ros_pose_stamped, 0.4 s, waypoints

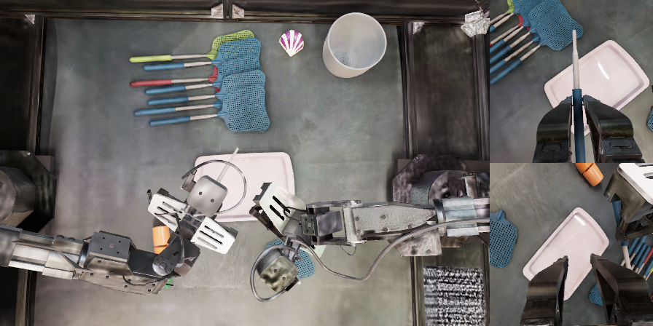R -31 -64 166, 0 50 -87, 62 68 39, 25. L 13 26 145, 55 -33 -77, -50 -86 1, 11. Camera 0 -9 854, 10 -4 -99, 1 -100 4
right_pose: {position: {x: -0.0306, y: -0.0637, z: 0.1659}, orientation: {x: -0.318, y: -0.913, z: -0.243, w: 0.085}}
right_gripper: {position: 0.0252}
left_pose: {position: {x: 0.0132, y: 0.0262, z: 0.1446}, orientation: {x: 0.909, y: -0.243, z: 0.326, w: 0.094}}
left_gripper: {position: 0.0113}

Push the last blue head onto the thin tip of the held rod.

right_pose: {position: {x: -0.1343, y: -0.1088, z: 0.0835}, orientation: {x: -0.509, y: -0.843, z: -0.120, w: 0.124}}
right_gripper: {position: 0.0256}
left_pose: {position: {x: 0.0137, y: 0.0265, z: 0.1449}, orientation: {x: 0.907, y: -0.247, z: 0.328, w: 0.093}}
left_gripper: {position: 0.0000}
